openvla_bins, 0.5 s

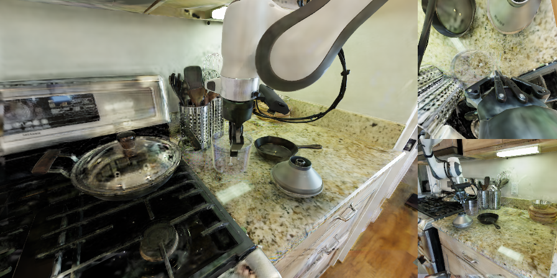R 73 38 492, 2 83 55, -3 55 -83, 4. Camera 355, -1 -89 -46

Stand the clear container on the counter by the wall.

129 87 108 128 129 128 1
